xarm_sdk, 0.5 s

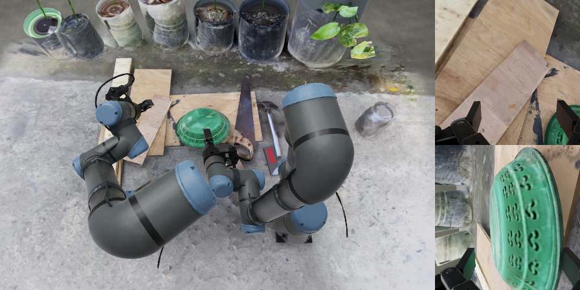R 331 54 114, 86 20 -46, -45 -11 -89, 88. L 423 331 175, 60 -3 -80, 40 -86 33, 81. Camera -196 4 1071, 46 0 -89, 2 -100 1
right.set_servo_cartesian([331.3, 53.7, 113.8, -117.6, -0.1, -76.6])
right.set_gripper_position(850)
left.set_servo_cartesian([423.0, 331.4, 175.2, 157.6, -30.0, 36.7])
left.set_gripper_position(783)

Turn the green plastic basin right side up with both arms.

right.set_servo_cartesian([341.6, 56.2, 142.7, -117.0, -0.3, -76.7])
left.set_servo_cartesian([430.4, 326.2, 181.2, 159.6, -35.7, 28.2])
left.set_gripper_position(742)
